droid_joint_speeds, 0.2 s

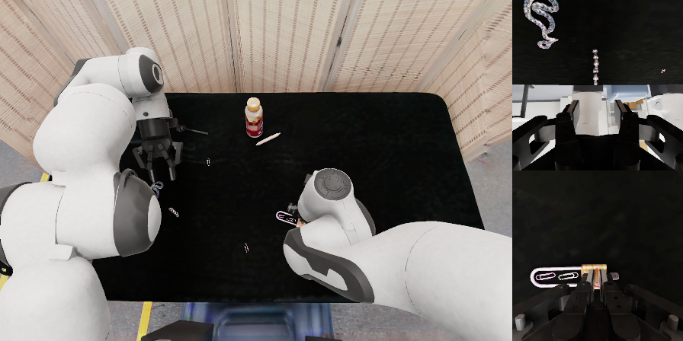R joints -5 14 21 -146 -15 159 0, 426 -104 36, 0 0 -100, -26 -97 0, 7. L joints 1 50 12 -73 -10 63 -42, 488 313 138, -83 -21 -52, 22 -97 4, 42. Camera 237 12 857, 38 5 -92, 11 -99 -2

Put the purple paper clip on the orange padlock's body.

[0.00, 0.01, -0.01, 0.00, -0.01, 0.01, 0.00, 1.00, 0.00, 0.00, 0.00, 0.00, 0.00, 0.00, 0.00, 0.51]
